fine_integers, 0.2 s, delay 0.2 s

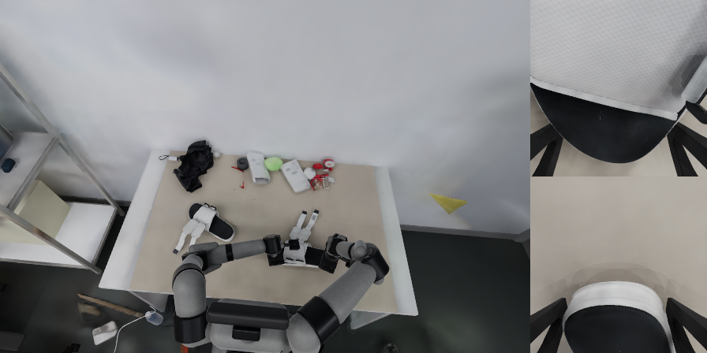R 341 -303 29, 7 -1 -100, -94 32 -7, 80. L 348 -71 19, 3 -14 -99, -98 -21 0, 83. Camera -98 -26 1292, 57 3 -82, 9 -100 3
34071,-30322,2936,-18013,25116,-826,7981,34790,-7092,1911,23724,-19097,1660,8257

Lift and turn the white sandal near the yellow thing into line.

34405,-29874,1975,-17973,25050,-912,4990,34979,-7884,1781,23343,-19209,1918,7783
